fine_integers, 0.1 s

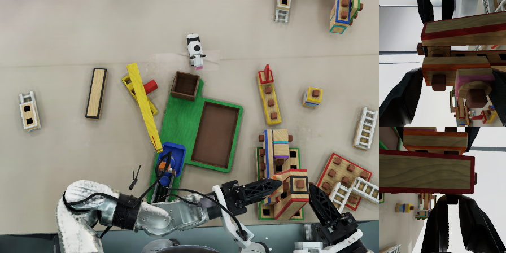R 194 -222 171, 89 46 -1, 0 2 100, 13. L 200 -152 153, 25 -97 -3, -2 3 -100, 63. Camera 78 5 928, 31 -1 -95, -2 -100 0
19384,-22186,17092,9294,15688,15376,1311,19985,-15178,15256,-2758,21251,-20601,6339

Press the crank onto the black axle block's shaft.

19409,-21502,17197,9244,15859,15784,0,19808,-14849,15402,-2554,21376,-20725,2262
